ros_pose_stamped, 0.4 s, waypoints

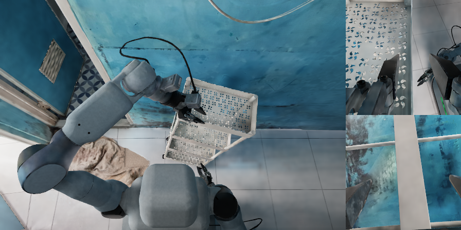R 189 -186 318, 89 46 -2, 8 -13 99, 93. L 290 -127 895, -17 -73 -66, -98 20 4, 36. Camera 34 -2 1574, 37 -1 -93, 0 -100 1
right_pose: {position: {x: 0.1890, y: -0.1862, z: 0.3178}, orientation: {x: 0.417, y: 0.579, z: 0.624, w: 0.319}}
right_gripper: {position: 0.0935}
left_pose: {position: {x: 0.2902, y: -0.1272, z: 0.8950}, orientation: {x: 0.584, y: -0.701, z: 0.245, w: 0.329}}
left_gripper: {position: 0.0360}

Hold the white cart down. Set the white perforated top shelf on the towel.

right_pose: {position: {x: 0.1905, y: -0.1688, z: 0.3165}, orientation: {x: 0.390, y: 0.597, z: 0.624, w: 0.319}}
right_gripper: {position: 0.0924}
left_pose: {position: {x: 0.2860, y: -0.1471, z: 0.8905}, orientation: {x: 0.581, y: -0.712, z: 0.229, w: 0.322}}
left_gripper: {position: 0.0329}
